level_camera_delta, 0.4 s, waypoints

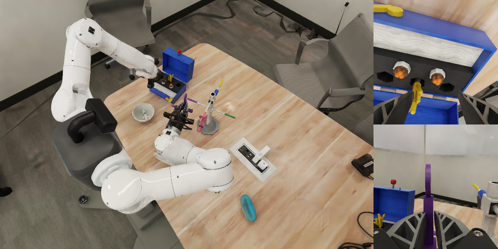R -12 878 636, 33 2 94, 94 -4 -33, 10. L -161 1016 927, 17 87 46, -94 0 33, 49. Camera 1146, 0 86 51, 100 0 0

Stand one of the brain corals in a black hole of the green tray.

R499507503500502500493 L500500500500500500501
